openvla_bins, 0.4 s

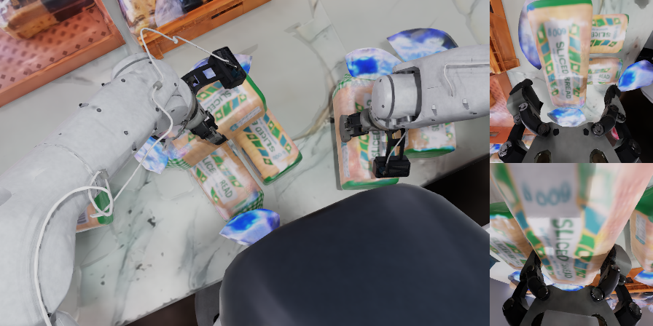R 276 -74 956, 1 18 98, -100 6 0, 113. L -80 -97 840, 24 0 97, 56 82 -14, 120. Camera 1072, 0 -17 -99

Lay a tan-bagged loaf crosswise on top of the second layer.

93 144 74 129 138 190 171 59 165 108 123 122 139 255
